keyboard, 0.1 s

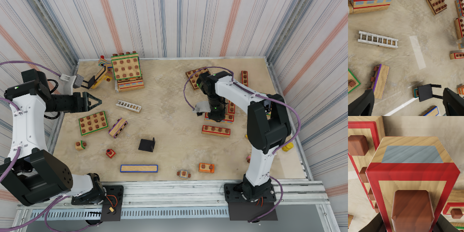R 196 771 428, 26 96 -3, 17 -1 99, 31. L -310 609 404, 58 68 45, 81 -52 -26, 69. Camera 845, -1 87 49, 100 1 0

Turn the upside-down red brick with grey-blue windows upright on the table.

R> a1 s1 x31
